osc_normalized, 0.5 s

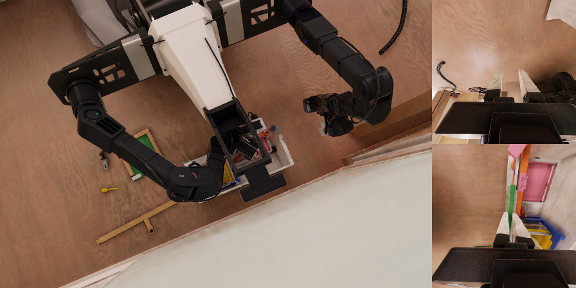R 167 48 173, 0 23 -97, 100 -2 0, 7. L 166 327 219, -28 2 -96, -22 -98 4, 29. Camera 328 -115 1494, -13 6 -99, 42 91 0

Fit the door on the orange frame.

[0.000, 0.060, 0.001, 0.013, -0.005, -0.014, 1.00, 0.000, 0.000, 0.000, 0.000, 0.000, 0.000, 0.43]
